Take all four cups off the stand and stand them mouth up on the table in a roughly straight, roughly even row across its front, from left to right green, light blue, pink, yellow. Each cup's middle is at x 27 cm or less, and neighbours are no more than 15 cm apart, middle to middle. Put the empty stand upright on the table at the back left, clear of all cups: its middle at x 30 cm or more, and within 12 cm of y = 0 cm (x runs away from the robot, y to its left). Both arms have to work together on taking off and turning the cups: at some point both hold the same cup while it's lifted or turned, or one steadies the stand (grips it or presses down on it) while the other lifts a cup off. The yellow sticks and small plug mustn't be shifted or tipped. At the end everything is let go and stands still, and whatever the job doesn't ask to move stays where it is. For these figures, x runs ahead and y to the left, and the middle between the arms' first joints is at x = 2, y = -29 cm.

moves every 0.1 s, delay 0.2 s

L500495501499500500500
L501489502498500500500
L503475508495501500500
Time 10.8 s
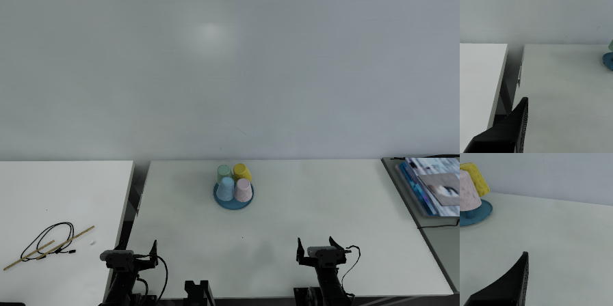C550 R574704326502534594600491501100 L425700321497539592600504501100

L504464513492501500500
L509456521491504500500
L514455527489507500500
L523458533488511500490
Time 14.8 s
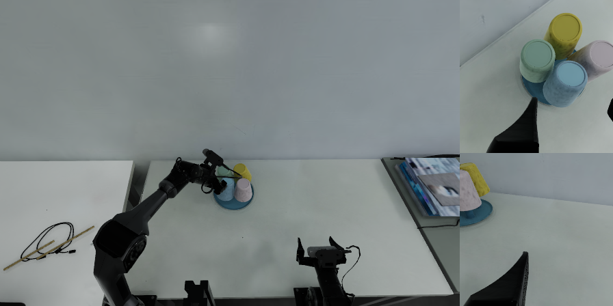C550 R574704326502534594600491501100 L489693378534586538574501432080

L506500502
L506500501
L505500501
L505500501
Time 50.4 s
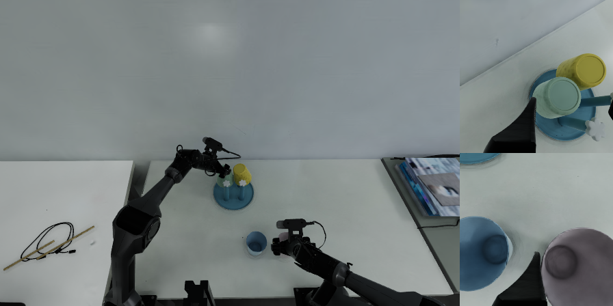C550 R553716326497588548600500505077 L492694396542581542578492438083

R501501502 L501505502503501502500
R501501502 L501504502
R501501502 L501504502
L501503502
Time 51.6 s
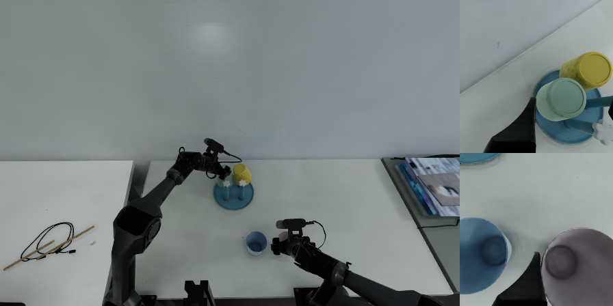C550 R553716327498587548600500505077 L493696397541580544577496436083

R501503500 L502506501
R501506501 L503511502500500501500
R501510503 L506521505501500503500
R500512504 L509530507502500504500
R499512504 L509532507502500503500
R499510503 L507529507
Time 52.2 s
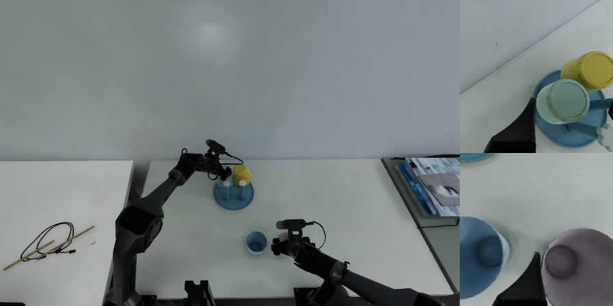C550 R553718327498588548600499504077 L494698397540580545577498436083

R500507502 L504519506
R501506499 L502511505
R500500500500500500490 L500500500
R500500500 L500500500500500500500
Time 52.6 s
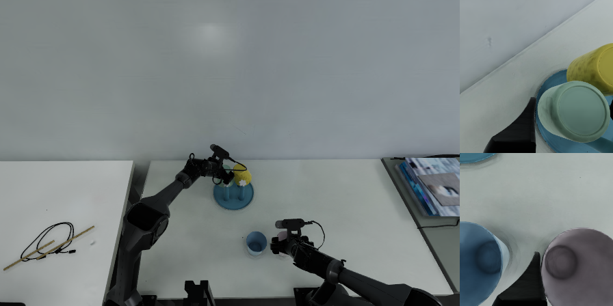C550 R553720329498587550600500505077 L496707399538580547576502435083

hold
hold
R500501499499499499520 L500503499
R500501499499499499520 L500505499
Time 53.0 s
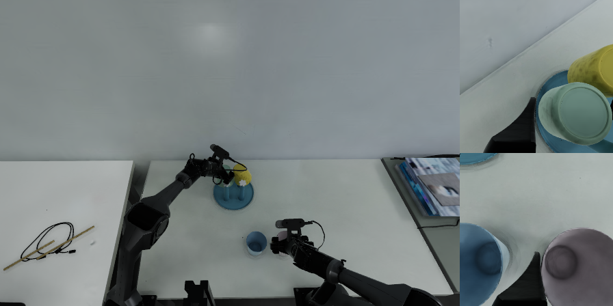C550 R553720329498587550600500505077 L496707400538580547577502436083

R500501499500499499514 L500508499
L500510498
L500510498
L499510497
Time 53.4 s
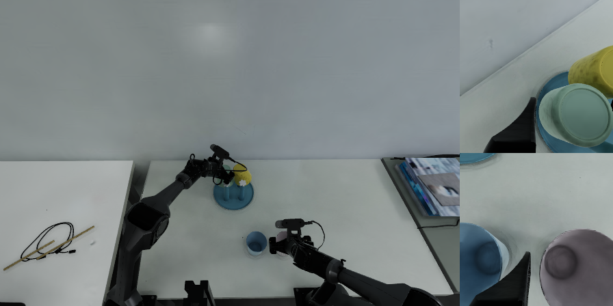C550 R553720329498587550600500505095 L496707400538579549577502436083

R500494499 L499510496
R500488499 L499510496497501500500
R500475499 L499510496497501501460
R500461500 L499509496497500501460
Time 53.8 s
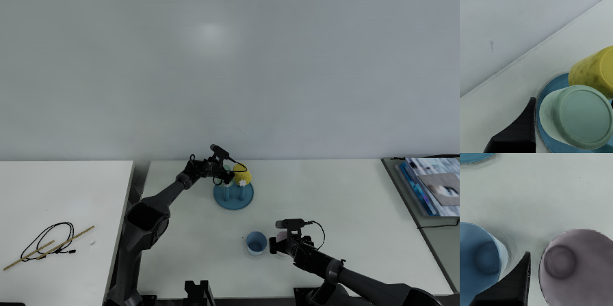C550 R553720329498587550600499505095 L497707401538578549577503436083

R500466499 L498509496497500501460
R500466496498501502500 L498509496497500501460
R500462495498502504500 L498509497497500501460
R499468495499501504500 L498509497497500501460
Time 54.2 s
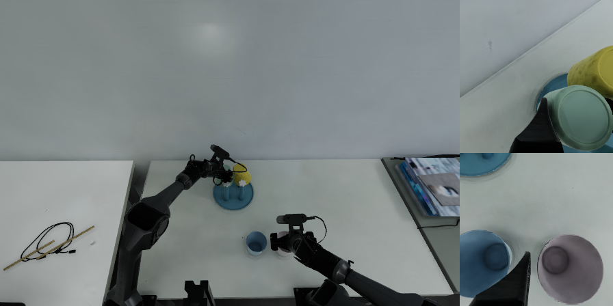C550 R553710329499587549600499504095 L497707401539578549576503436061

R499473494498504508500 L498506496497500501490
R498475493497506512500 L498503496497500501490
R495476496496507516500 L498490496497500501490
R492480499496507517500 L498476496497500501490
